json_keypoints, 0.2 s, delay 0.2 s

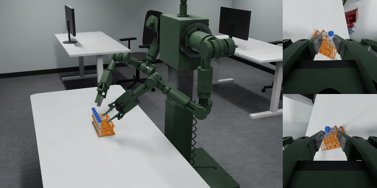R 557 -107 123, 47 57 -67, -33 -59 -73, 39. L 550 134 124, 58 -46 -67, 46 -50 73, 33. Base. Camera 901 1807 883, -29 -89 -34, -95 31 0
{"right": {"points": [500.9, -176.0, 204.2, 567.1, -89.9, 145.2, 547.5, -124.9, 101.8]}, "left": {"points": [481.0, 189.4, 205.2, 562.3, 120.5, 144.0, 537.8, 147.2, 104.7]}, "base": [0.0, 0.0, 0.000]}

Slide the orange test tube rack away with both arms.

{"right": {"points": [469.4, -140.6, 197.5, 538.3, -66.6, 126.0, 546.1, -122.3, 102.0]}, "left": {"points": [448.7, 143.7, 197.0, 535.3, 95.9, 123.6, 526.5, 146.7, 101.5]}, "base": [-0.1, 0.0, 0.000]}
